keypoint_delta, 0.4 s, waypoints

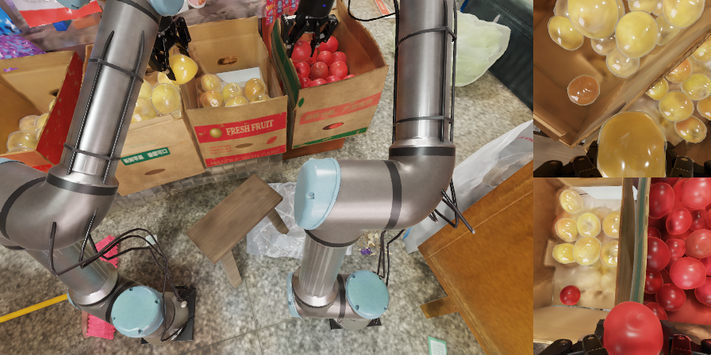R 80 451 663, -19 98 6, 95 16 26, 56. L -232 462 618, 16 99 0, 46 -8 89, 65. Camera 795, -1 85 52, 100 2 0

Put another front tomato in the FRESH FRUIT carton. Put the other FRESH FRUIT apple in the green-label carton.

R375583500569521477564485469 L410558484490504449494500549
